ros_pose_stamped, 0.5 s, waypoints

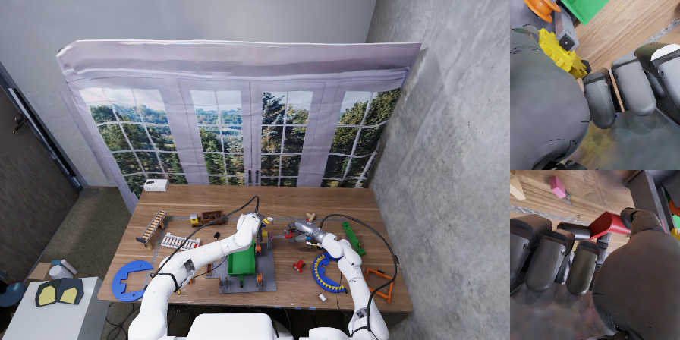R 581 -205 107, -2 50 -87, -100 -2 1, 16, tips -68 -149 224, -68 -174 226, -35 -148 128, -15 -150 123, 1 -156 117. L 573 -54 131, -25 13 -96, 97 11 -24, 60, tips -63 137 222, -66 211 222, -27 155 120, -5 155 118, 13 161 109. Camera -129 -55 1312, 70 1 -71, 1 -100 -1
right_pose: {position: {x: 0.5807, y: -0.2045, z: 0.1068}, orientation: {x: -0.691, y: 0.676, z: 0.186, w: 0.177}}
right_gripper: {position: 0.0157}
right_thumb: {thumb_x: -0.0680, thumb_y: -0.1494, thumb_z: 0.2239}
right_index: {index_x: -0.0679, index_y: -0.1739, index_z: 0.2259}
right_middle: {middle_x: -0.0346, middle_y: -0.1476, middle_z: 0.1281}
right_ring: {ring_x: -0.0148, ring_y: -0.1498, ring_z: 0.1226}
right_little: {little_x: 0.0011, little_y: -0.1559, little_z: 0.1174}
left_pose: {position: {x: 0.5729, y: -0.0537, z: 0.1305}, orientation: {x: -0.665, y: -0.733, z: 0.037, w: 0.137}}
left_gripper: {position: 0.0597}
left_thumb: {thumb_x: -0.0628, thumb_y: 0.1373, thumb_z: 0.2219}
left_index: {index_x: -0.0656, index_y: 0.2110, index_z: 0.2219}
left_middle: {middle_x: -0.0271, middle_y: 0.1551, middle_z: 0.1199}
left_ring: {ring_x: -0.0051, ring_y: 0.1547, ring_z: 0.1177}
left_little: {little_x: 0.0132, little_y: 0.1610, little_z: 0.1089}

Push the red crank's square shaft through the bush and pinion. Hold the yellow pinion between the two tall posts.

right_pose: {position: {x: 0.5807, y: -0.2046, z: 0.1068}, orientation: {x: -0.691, y: 0.676, z: 0.185, w: 0.177}}
right_gripper: {position: 0.0000}
right_thumb: {thumb_x: -0.0679, thumb_y: -0.1494, thumb_z: 0.2239}
right_index: {index_x: -0.0678, index_y: -0.1736, index_z: 0.2258}
left_pose: {position: {x: 0.5698, y: -0.0537, z: 0.1233}, orientation: {x: -0.666, y: -0.732, z: 0.037, w: 0.140}}
left_gripper: {position: 0.0183}
left_thumb: {thumb_x: -0.0629, thumb_y: 0.1371, thumb_z: 0.2219}
left_index: {index_x: -0.0654, index_y: 0.2105, index_z: 0.2219}
left_little: {little_x: 0.0132, little_y: 0.1610, little_z: 0.1088}
